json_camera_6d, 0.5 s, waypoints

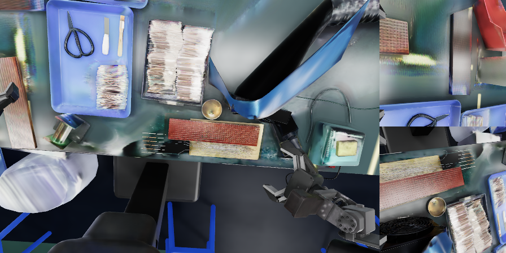R 219 105 611, -52 -39 76, 33 -91 -24, 104. L -548 -125 643, -1 -81 58, 100 -1 0, 104. Camera 797, 1 25 -97
{"right": {"position": [0.219, 0.105, 0.611], "rotation": [-0.788, -0.131, -0.601, 0.333, -0.913, -0.237], "gripper": 0.104}, "left": {"position": [-0.548, -0.125, 0.643], "rotation": [-0.005, -0.584, -0.812, 1.000, -0.015, 0.005], "gripper": 0.104}}

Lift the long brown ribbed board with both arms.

{"right": {"position": [0.219, 0.105, 0.611], "rotation": [-0.789, -0.132, -0.601, 0.333, -0.913, -0.237], "gripper": 0.104}, "left": {"position": [-0.599, -0.096, 0.675], "rotation": [-0.017, -0.579, -0.815, 0.999, -0.035, 0.005], "gripper": 0.104}}
